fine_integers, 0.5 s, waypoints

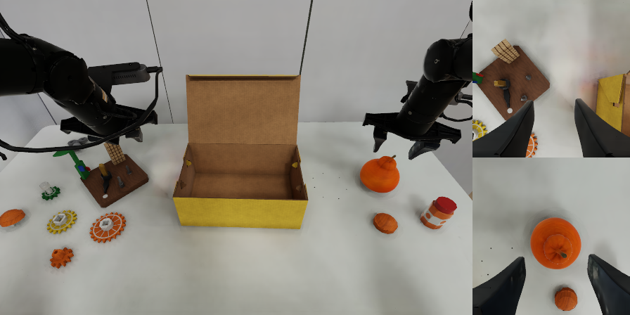R 431 -360 120, 22 -9 -97, -39 -92 0, 63. L 426 211 172, 50 0 -87, 8 -100 5, 41. Camera 15 -16 491, 73 1 -68, -1 -100 -2
43068,-36011,12022,30098,-6108,3677,6336,42600,21089,17163,30108,1355,7984,4107

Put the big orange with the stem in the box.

43073,-36008,12042,30107,-6118,3673,6450,45202,30704,10300,30922,3452,6710,4178
